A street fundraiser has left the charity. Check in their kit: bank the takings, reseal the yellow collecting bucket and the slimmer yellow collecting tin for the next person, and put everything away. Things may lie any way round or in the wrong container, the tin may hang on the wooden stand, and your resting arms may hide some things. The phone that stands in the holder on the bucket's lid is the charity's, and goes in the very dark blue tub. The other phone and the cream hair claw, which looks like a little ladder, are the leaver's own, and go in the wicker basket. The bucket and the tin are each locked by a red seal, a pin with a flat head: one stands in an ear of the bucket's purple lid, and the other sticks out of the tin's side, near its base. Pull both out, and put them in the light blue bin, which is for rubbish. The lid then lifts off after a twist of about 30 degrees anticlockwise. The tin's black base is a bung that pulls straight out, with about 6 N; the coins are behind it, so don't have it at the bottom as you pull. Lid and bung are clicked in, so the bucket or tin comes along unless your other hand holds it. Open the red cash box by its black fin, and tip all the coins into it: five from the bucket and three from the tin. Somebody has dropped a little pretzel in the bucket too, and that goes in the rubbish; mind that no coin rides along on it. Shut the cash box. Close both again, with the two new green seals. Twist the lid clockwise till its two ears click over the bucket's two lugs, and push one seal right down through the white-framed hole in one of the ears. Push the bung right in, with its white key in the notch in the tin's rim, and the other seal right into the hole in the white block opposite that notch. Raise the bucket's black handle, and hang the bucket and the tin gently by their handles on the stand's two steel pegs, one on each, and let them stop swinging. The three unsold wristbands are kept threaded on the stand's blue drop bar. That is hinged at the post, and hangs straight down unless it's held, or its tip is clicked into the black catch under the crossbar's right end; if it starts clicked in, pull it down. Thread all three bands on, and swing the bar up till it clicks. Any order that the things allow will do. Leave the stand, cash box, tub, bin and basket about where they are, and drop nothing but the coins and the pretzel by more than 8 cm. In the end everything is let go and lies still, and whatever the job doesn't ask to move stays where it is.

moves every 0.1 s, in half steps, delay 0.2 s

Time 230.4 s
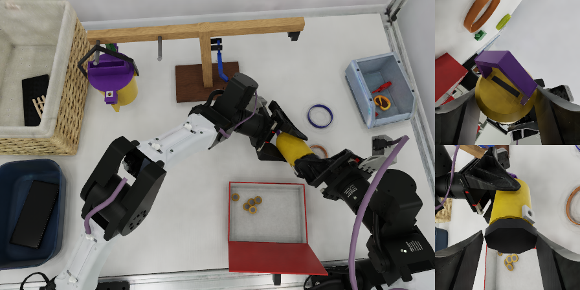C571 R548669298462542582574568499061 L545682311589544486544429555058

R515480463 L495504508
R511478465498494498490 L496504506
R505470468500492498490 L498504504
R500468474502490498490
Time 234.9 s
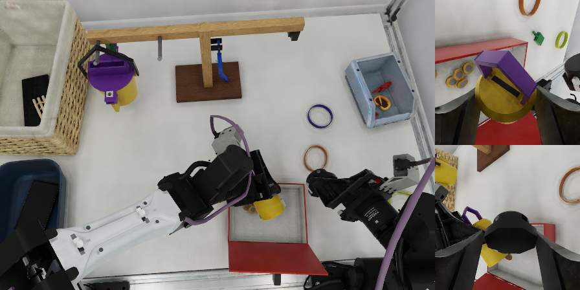C571 R553664287461543581574568499061 L524680288560570538575434505058

L494516502537492519490
L496514502537492519490
L496514504537492519490
L493510509529492512490
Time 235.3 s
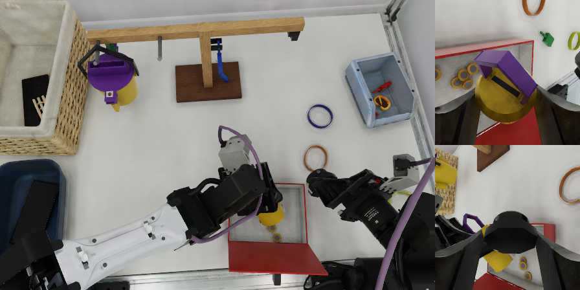C571 R553664287461543581574568499061 L525682285554570547581441496058

L491510513521492508490
L489512515514492505490
L489512513510492505490
L491512511508492503490
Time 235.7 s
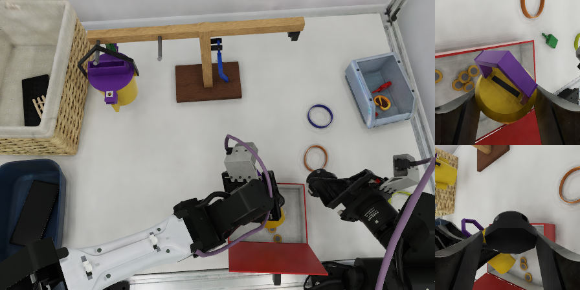C571 R553664287461543581574568499061 L526681284550567555584447488058

L491512509508494503490
L494512505506496502490
L496510504
L500506500
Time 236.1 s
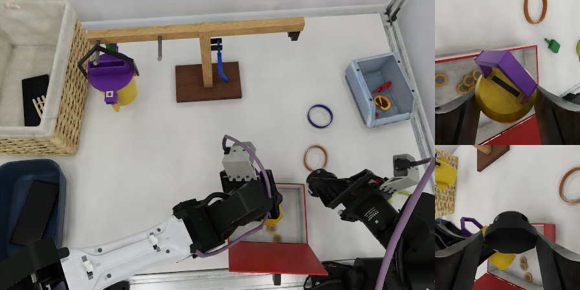C571 R553664287461543581574568499061 L525682286547565559585448489058

L502504498
L500506496
L500508496
L500508498
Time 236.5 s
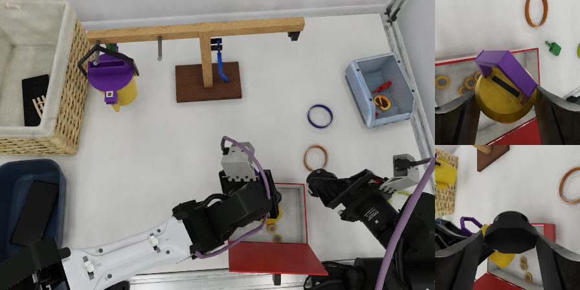C571 R553664287461543581574568499061 L525682286547564561585448489058

L498508500
L498506500
L500506498
L500506498
L498506500
L500506500
L500506498
L500506498
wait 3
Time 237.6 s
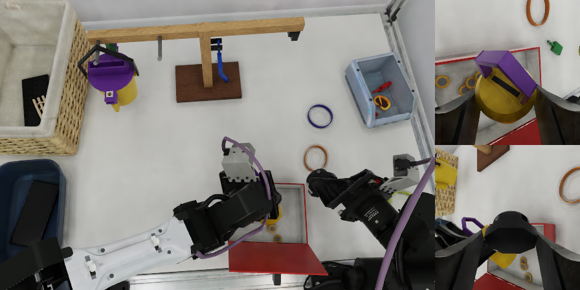C571 R553664287461543582574568499061 L525683286547565560585449489058

L491476517493496493490
L481454533487494487490
L479448534487494487490
L471440558484488477490
L474428570483486466490
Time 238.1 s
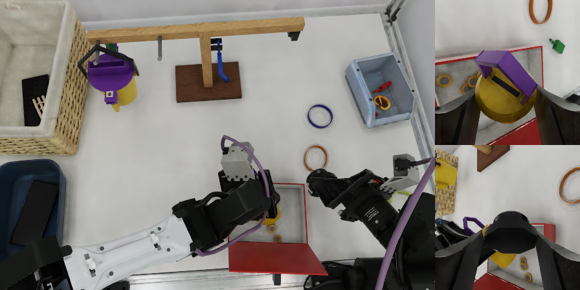C571 R553664287461543582574568499061 L524684286547566559585449489058

L483428563485488465490
L482432569483488461490
L484432569483488457490
L493432562485492457490
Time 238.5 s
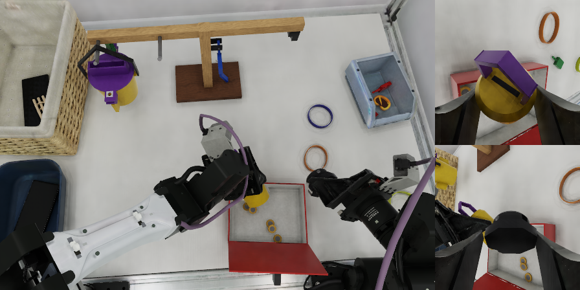C571 R553664287461543582574568499061 L516683296546569556583444502058

R480496520508490503490 L488432573488488455490
R463494539514482505490 L488436577488490455490
R458494547516480505490 L494440572489492457490
R446482554519476508490 L490446579489490457490
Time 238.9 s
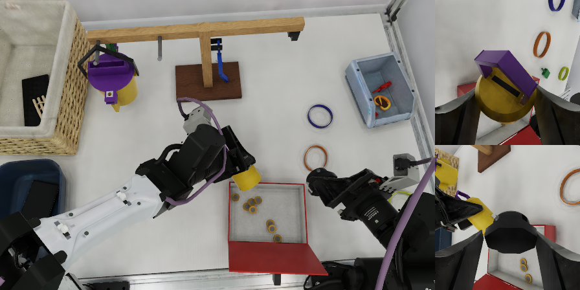C571 R553664288460541582573568501061 L510681305551568553574434514058

R441464559527476510490 L489452581488490455490
R443454558529476510490 L492456574489492457490
R441452557531476511490 L485452583489492457490
R441448559533474513490 L485448585492492455490
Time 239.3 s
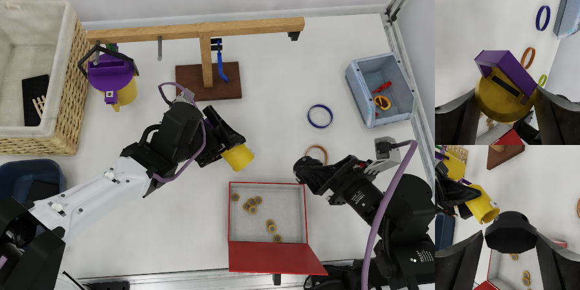C571 R546665295451537579572569513061 L505680315556565552562426525058

R442446553533474513490 L487444581494494455490
R442450551533474513490 L483442585496492455490
R442446549535472511490 L479444587496492455490
R442444546535472511490 L481442585498494456490
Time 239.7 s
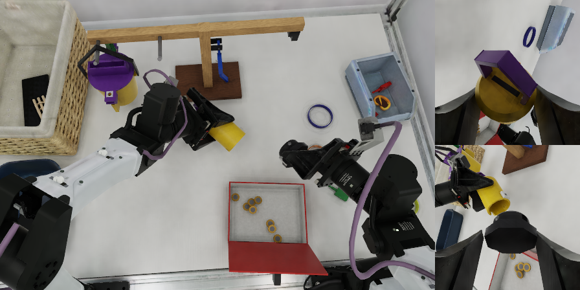C571 R539664303441529575567570525061 L500680327562560552549420535058

R440454547541468511490 L489444561501498464490
R438464547547464512490 L501446536502502474490
R451466536541472509490 L511448515506504480490
R458472527542476507490 L515448511507506485490
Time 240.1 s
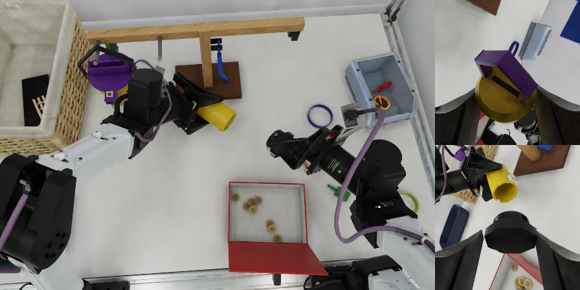C571 R534665309433523570561571535061 L496679337565554553536416541058

R462464521544478508490 L511454511507504487490
R462478521540480507490 L511458509507504489490
R466496517530482504490 L509462511507502491490
R473486514526486504490 L505472508505502492490
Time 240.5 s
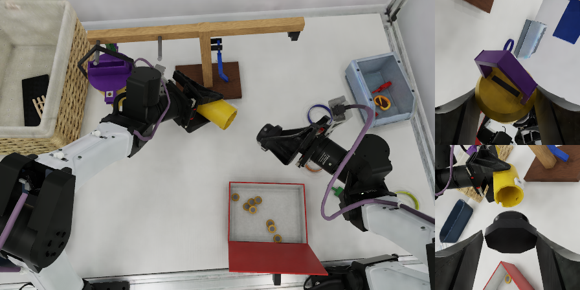C571 R528668313424512564553568551061 L497677337568551553532415541058

R473472516524490504490 L500484504
R472466518520492504490 L498492502
R470472520516494501490 L496498502
R472480520512496501490 L496500502
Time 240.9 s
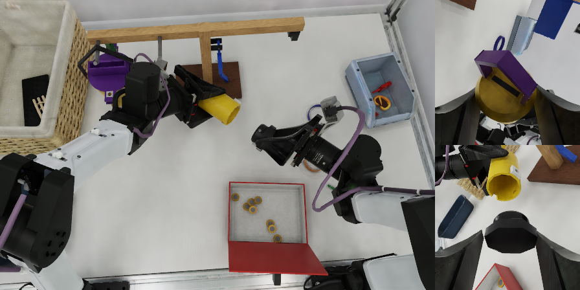C571 R526670314421507560549565558061 L499673338571547552529412538058

R474488520508498501490 L494500502
R476490520 L496500502
R482490521
R487488517
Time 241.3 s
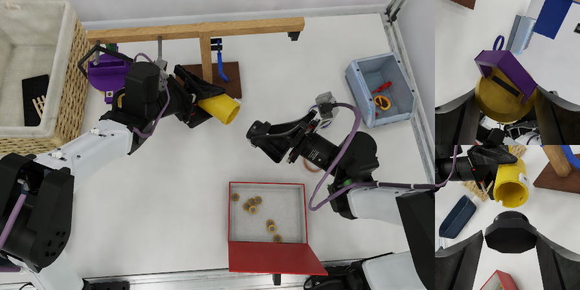C571 R523669315419504558547563561061 L498673338571546552529412538058

R491490515
R491490515
R491490515
R491492515
R493492513
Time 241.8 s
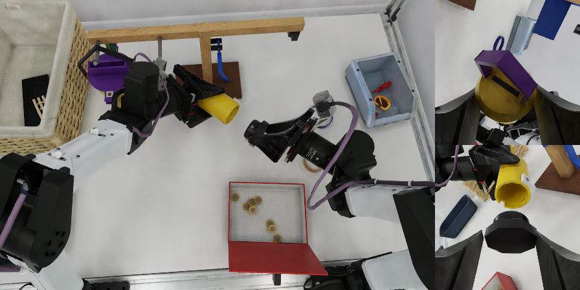C571 R522669316418503557546563562061 L498673339571546553529412538058

R497496510
R500500506
hold
hold
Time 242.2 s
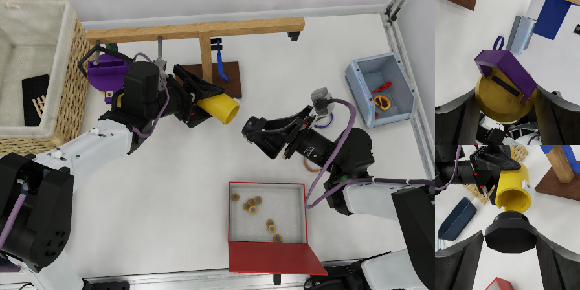C571 R521668317419502558547562563061 L498673339571546553529412538058

hold
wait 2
R485500509498500498490
R475500516496500498490
R474502518
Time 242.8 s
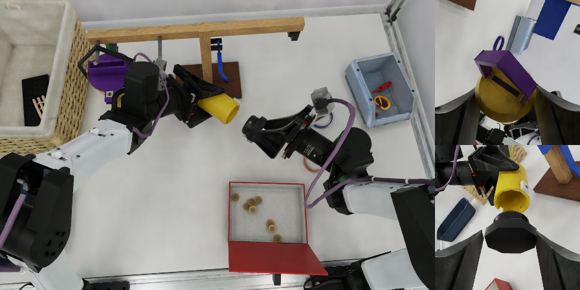C571 R521668318419502559547562563061 L498673339571546553529412538058

R479510516492502497490
R485518515490504497490
R485516515490502497490
R485512513490502497490
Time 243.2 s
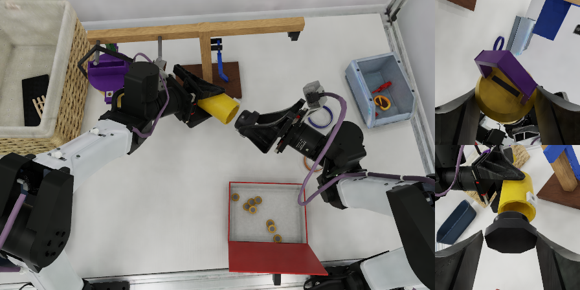C571 R516666320418502558547561564061 L498673339571547553529412539058

R493510509492502497490
R493510507492502497490
R494512505494502498490
R493512507494502498490
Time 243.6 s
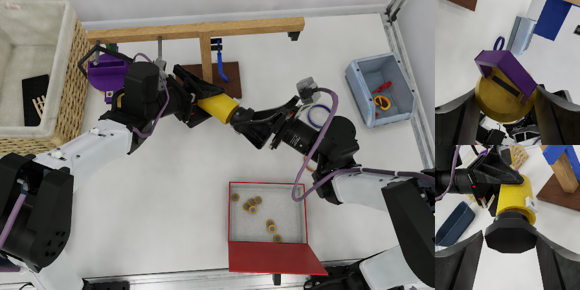C571 R514666322419503558547561563061 L498673339571547553529412539058

R494512505
R496512506
R496510506
R498508504
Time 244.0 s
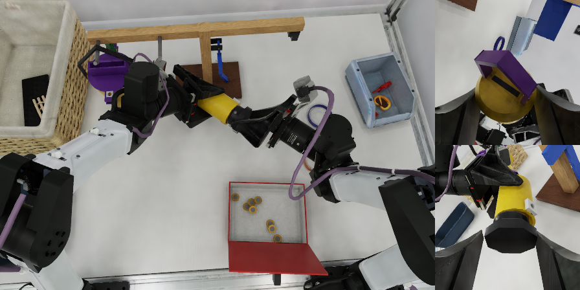C571 R513667323419504559548562562061 L498673339571547553529412539058

R498508502
R498508500 L502498496
R498508500 L502498496
R498508500 L502498496
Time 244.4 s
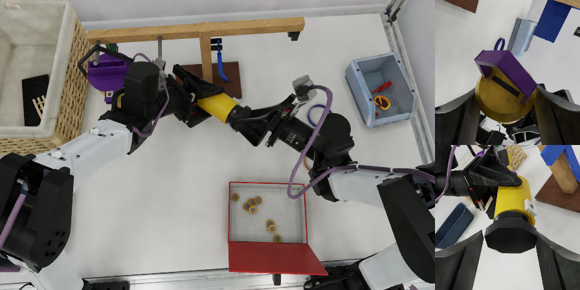C571 R512667324419504559548562562061 L498673339570547554529413539058

R498508500 L502498496
R500506500 L502498496
R500506500 L502498496
R500506498 L504498496
L502498496
hold
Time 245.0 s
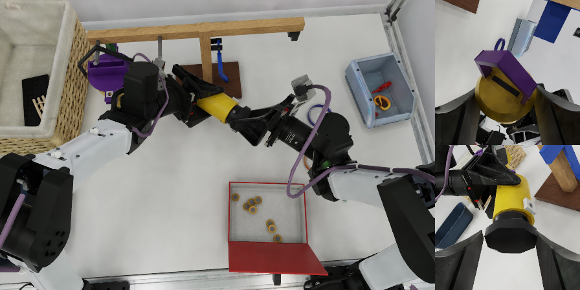C571 R512668324419505559549562561061 L497673339570547554529413539058

R502496500
R502496500
R502496500
R502496500
R502496500
R502496500
R502496500
R502496500
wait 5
R498496502
R496494506
R491494509
R489494511
R485494515 L504502496
R483496515 L507502493498504500490
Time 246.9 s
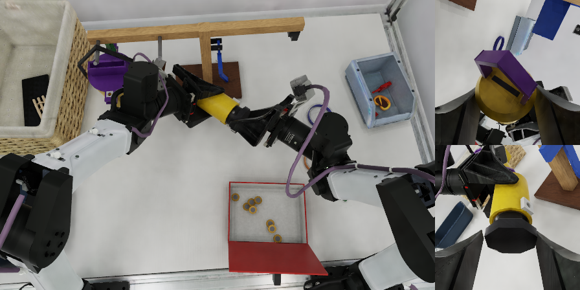C571 R512668324419506559549563561061 L498673339571547553529412539058

R481494516500500502490 L511504485496506500490
R479494514 L516506479496510500490
R481492515502502502490 L520504474494512500490
R485492513 L520504474494512500490
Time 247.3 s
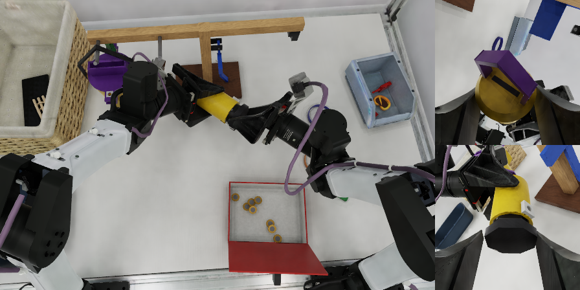C571 R511667325419505558548562561061 L498672339571546553528412538058

R487492513 L522506472494512500490
R487492515504502502490 L523506470494514500490
R485490515 L527506466494514500490
R485488517 L527506464494516500490
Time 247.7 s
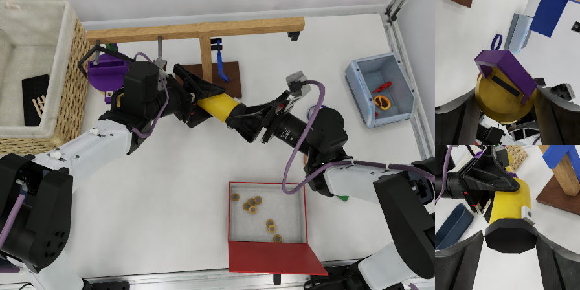C571 R510667326419505558548562562061 L498672338572545552528412538058

R487486515 L529506462494516498490
R487488515 L529506462494516498490
R487486513 L529506462492516497490
R487486513 L527506462492516497490
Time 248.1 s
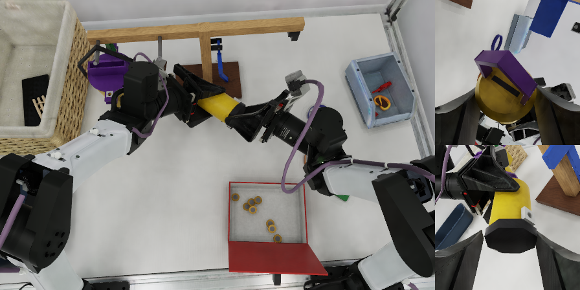C571 R509667326419505558548562562061 L498672338572545552528412538058

R487488513 L529506462492518497490
R487488513 L529506462492518497490
R487486513 L529506462492516497490
R487486513 L527506462492516497490
R487486511 L529506462492518497490
R489486511 L529506462494518498490
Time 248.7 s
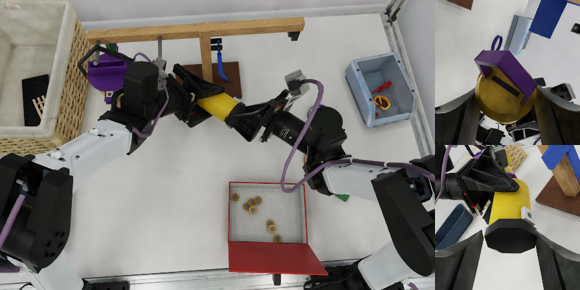C571 R509667326419505558548562562061 L498672339572545553528412538058

R489486511 L529506460494518498490
R491490507 L523504470494514500490
R494494505502500502490 L514504481496510500490
R498496502 L507504489496506500490
R500500500500500500490 L500502498498502500490
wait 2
L502502496
L502502496
R500500500500500500520 L502502496
R500500500500500500520 L502502496
R500500500500500500519 L502502496
L500502504
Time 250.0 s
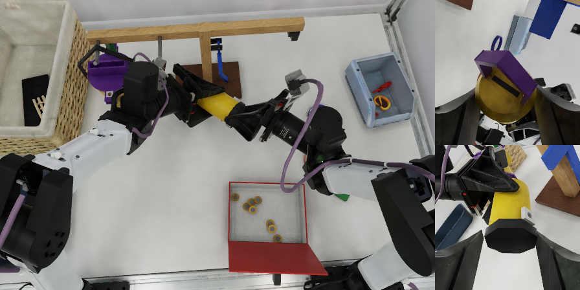C571 R509667327419505558548562562061 L498672339572545553528412538058

R500506498 L495500512
R500506498 L493500513502494502490
R500506498 L493500513502494502490
R500506498 L493500513502494502490
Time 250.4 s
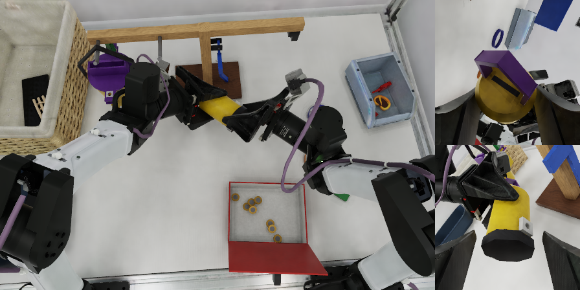C571 R509666327419504558548562562080 L499672337574546549528412539058

R500506498 L493500511502494502490
R519506484 L495500512
R541504469 L497500510
R564514453499496490500 L497516488509502509490
R581516446504494480500 L495534465517508515490
R579518446506490476500 L492546449520510520490
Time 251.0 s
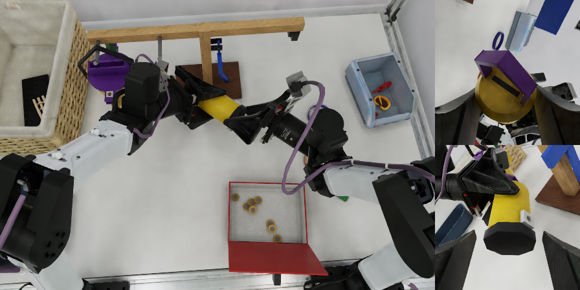C571 R510667326419505559548562562080 L499673337573546551528413539058

R573532440504484470500 L491548437524514522490
R572548434499482468500 L497526438530516521490
R570556433495480465500 L500504448537516517490
R572556430495480465500 L500492454541516517490
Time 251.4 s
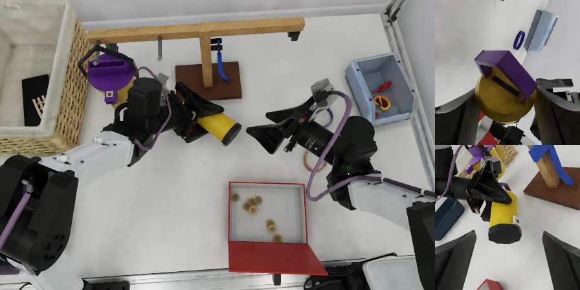C571 R522666321421508560554555564080 L497682331569552550538415537058

R570558425495478465500 L497490458541516519490
R569562421493478467500 L497492460539514519490
R569566417491478467470 L497490462537514519490
R569566415488478469470 L497486462537512519490
